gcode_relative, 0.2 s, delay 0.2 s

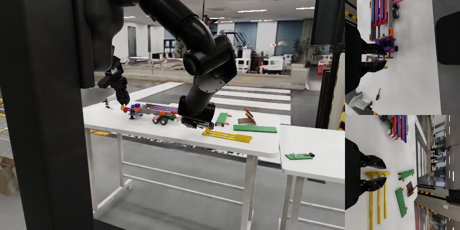R 379 -341 38, 86 -8 -50, -9 -100 -1, 31. L 455 168 93, 34 -3 -94, 9 100 0, 19. Camera -728 -628 412, 89 37 -27, 39 -92 0

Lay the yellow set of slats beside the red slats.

T1 G91 G1 X4.8 Y-0.4 Z-4.3 A0.0 B0.0 C0.0 S28.2
T2 G91 G1 X0.0 Y0.0 Z0.0 A0.0 B0.0 C0.0 S19.6
